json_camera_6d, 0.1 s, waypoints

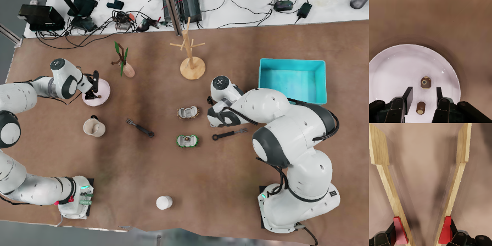R 200 -83 1290, 15 22 96, 90 36 -22, 74. L -531 -173 1377, 13 27 95, 7 96 -28, 39. Camera 1247, -14 -27 -95
{"right": {"position": [0.200, -0.083, 1.290], "rotation": [0.398, -0.906, 0.146, 0.905, 0.361, -0.225], "gripper": 0.074}, "left": {"position": [-0.531, -0.173, 1.377], "rotation": [0.989, -0.104, -0.108, 0.070, 0.956, -0.284], "gripper": 0.039}}

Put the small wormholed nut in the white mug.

{"right": {"position": [0.186, -0.096, 1.242], "rotation": [0.315, -0.928, 0.199, 0.936, 0.269, -0.228], "gripper": 0.073}, "left": {"position": [-0.524, -0.167, 1.402], "rotation": [0.987, -0.116, -0.109, 0.081, 0.955, -0.285], "gripper": 0.038}}
